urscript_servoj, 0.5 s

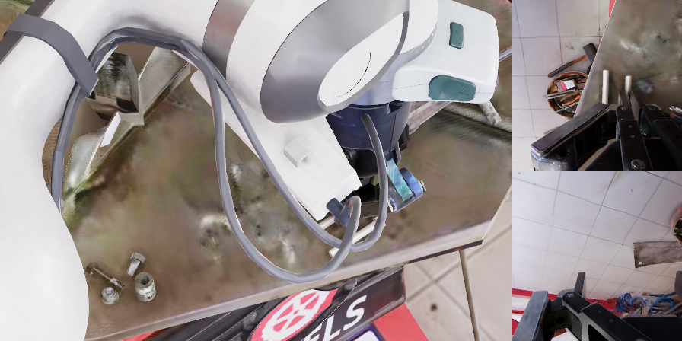R joints -1 -63 -9 -159 -5 126 -6, 351 -437 -99, 49 1 -87, 0 100 1, 88. L joints 11 -3 -21 -85 -1 82 10, 510 279 19, -2 0 -100, 35 94 -1, 8. Camera 13 55 810, 50 31 -81, 53 -85 1
servoj([-0.0212, -1.1072, -0.1587, -2.7782, -0.0849, 2.2013, -0.1020]) # right
rq_move(1) # right
servoj([0.1862, -0.0491, -0.3647, -1.4835, -0.0226, 1.4267, 0.1786]) # left
rq_move(231) # left

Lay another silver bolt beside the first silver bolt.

servoj([0.1880, -0.0963, -0.3553, -1.5491, -0.0344, 1.4734, 0.2170]) # left
rq_move(254) # left
